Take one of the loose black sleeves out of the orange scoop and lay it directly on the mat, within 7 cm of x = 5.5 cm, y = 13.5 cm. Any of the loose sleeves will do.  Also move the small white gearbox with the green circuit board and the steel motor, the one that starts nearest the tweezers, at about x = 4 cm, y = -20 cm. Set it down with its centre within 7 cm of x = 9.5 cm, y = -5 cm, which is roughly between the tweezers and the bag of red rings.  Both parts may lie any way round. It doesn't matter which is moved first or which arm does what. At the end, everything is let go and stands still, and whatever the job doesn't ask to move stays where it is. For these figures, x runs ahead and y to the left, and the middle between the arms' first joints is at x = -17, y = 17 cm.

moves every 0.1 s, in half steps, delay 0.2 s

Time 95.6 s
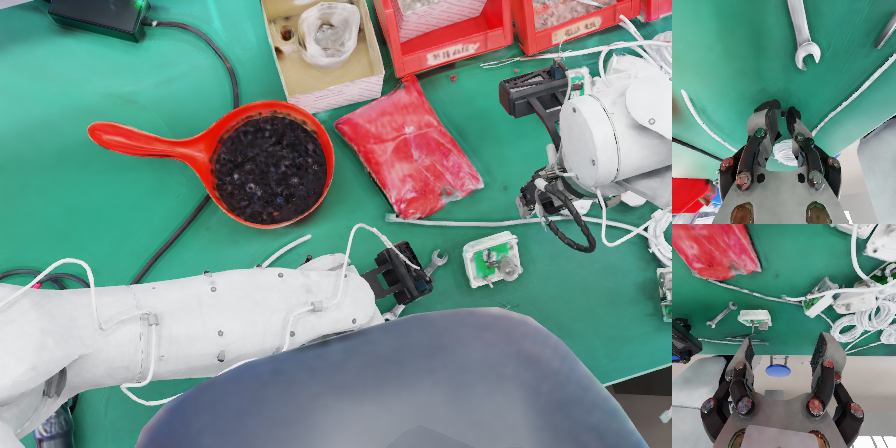C580 R562728298500600498596500529083e630651257 L502761264499600500546500411020e433660250

hold
hold
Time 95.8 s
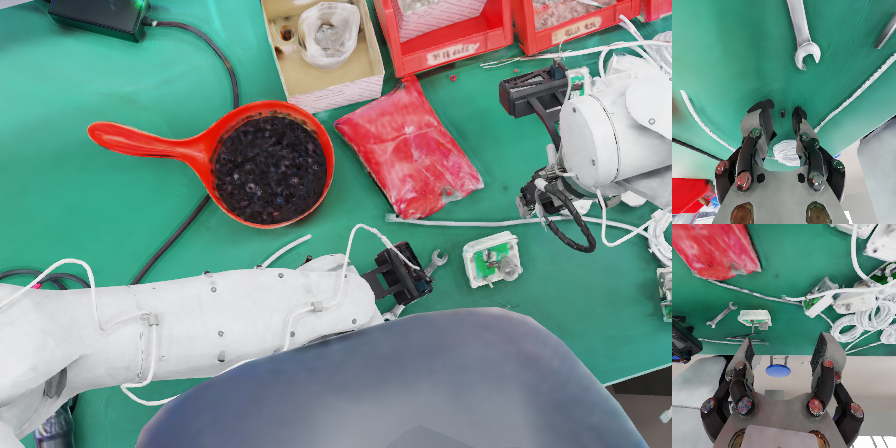C580 R562728298500600498596500529083e630651257 L502761264499600500546500411024e433660250

hold
L500482500
L500464500
L495434503
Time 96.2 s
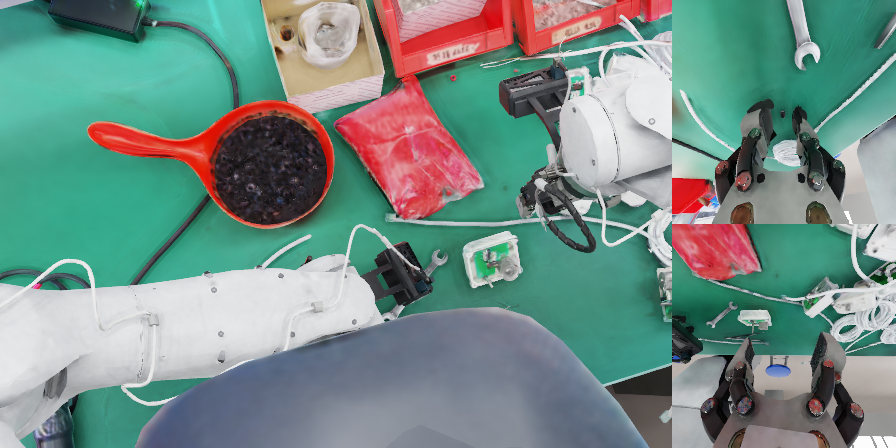C580 R562728298500600498596500529083e630651257 L502760263499600500545500411024e433659250

L491414502
L477408500
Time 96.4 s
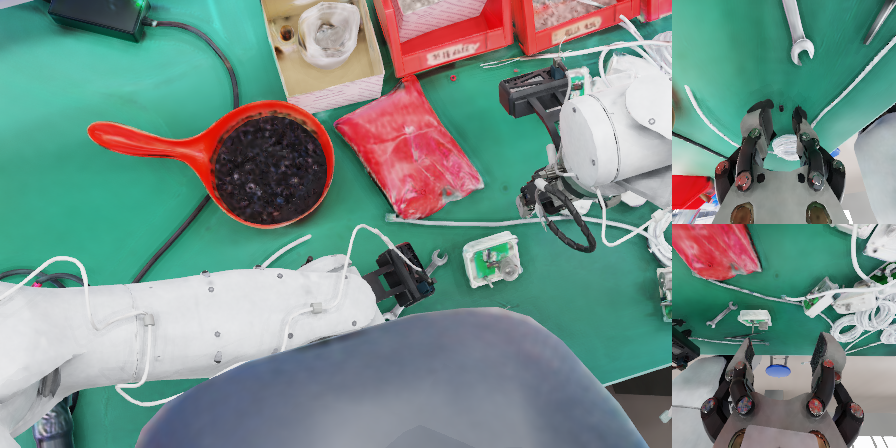C580 R562728298500600498596500529083e630651257 L501755263499600500546500411024e431656251

L466412495
L457414492
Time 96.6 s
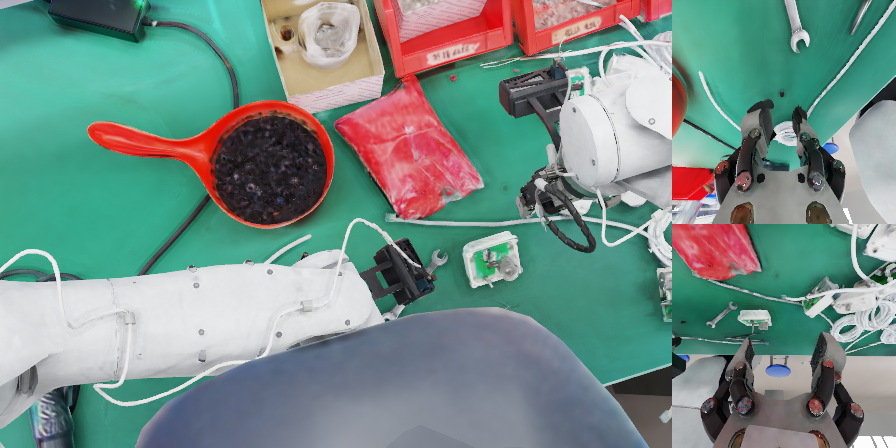C580 R562728298500600498596500529083e630651257 L500746262499600500545500411024e427652251

L457414490
L474448497
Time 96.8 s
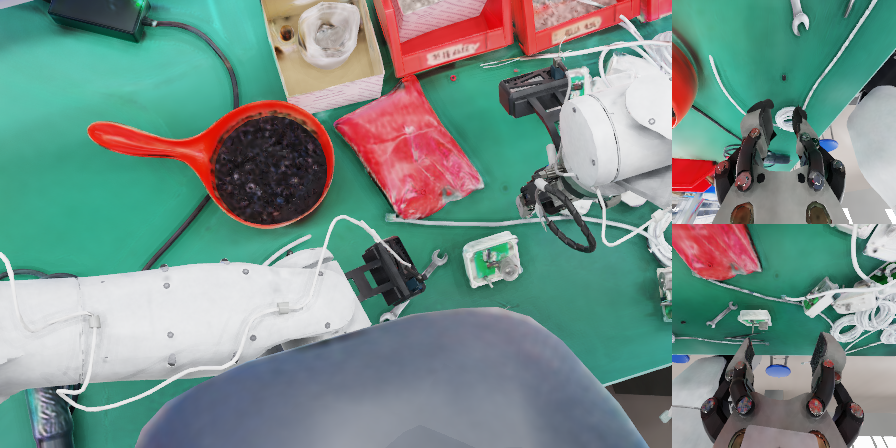C580 R562728298500600498596500529083e630651257 L495737261499600500546500411024e422646250

L493480502
hold
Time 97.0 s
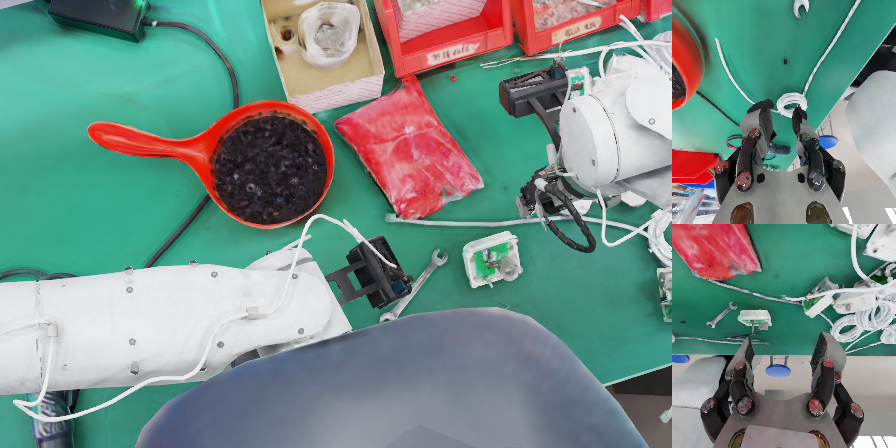C580 R562728298500600498596500529083e630651257 L492731261499600500546501411024e419643249

hold
hold
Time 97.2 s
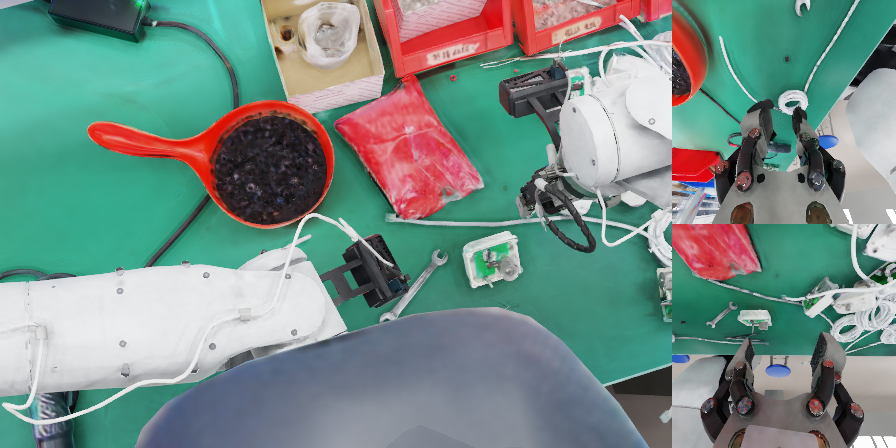C580 R562728298500600498596500529083e630651257 L492731261499600500546501411024e418643249

hold
hold
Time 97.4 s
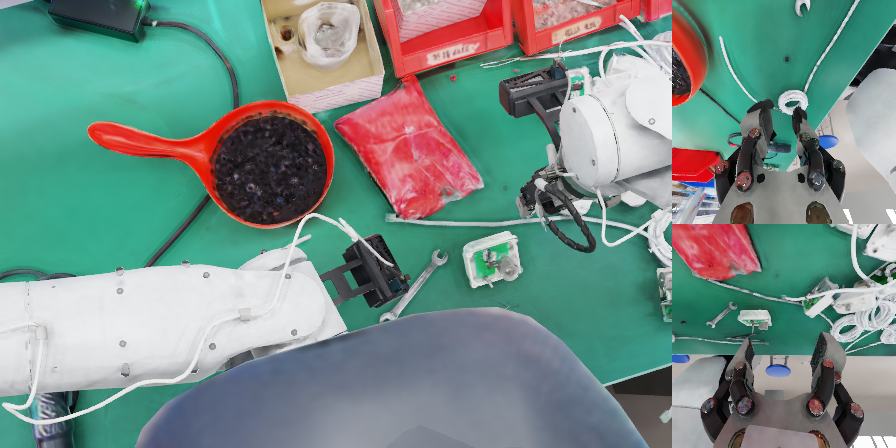C580 R562728298500600498596500529083e630651257 L492731261499600500546501411024e418643249

hold
hold
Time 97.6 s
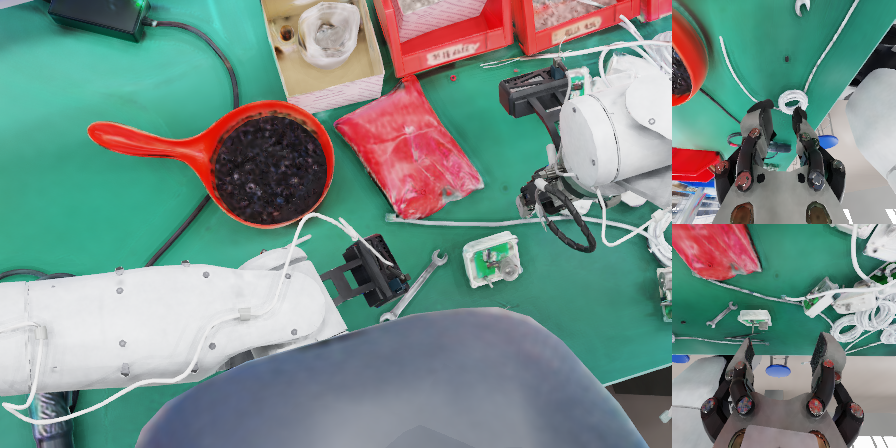C580 R562728298500600498596500529083e630651257 L492731261499600500546500411024e418642249

hold
hold
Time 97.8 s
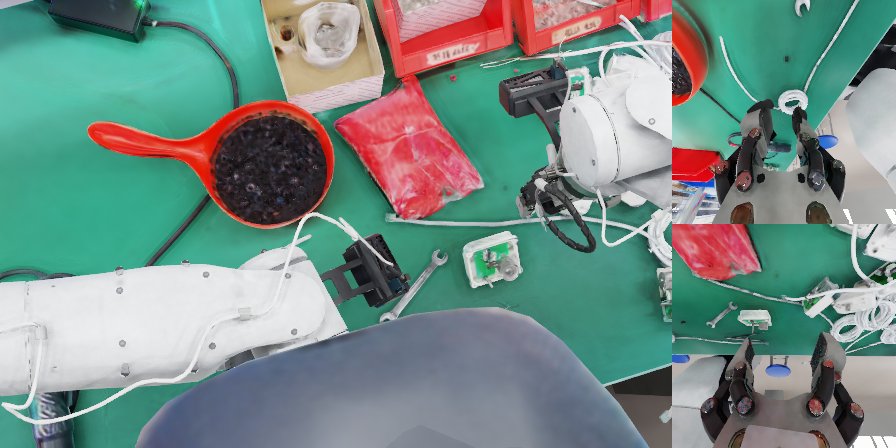C580 R562728298500600498596500529083e630651257 L492731261499600500546500411024e418642249

hold
hold
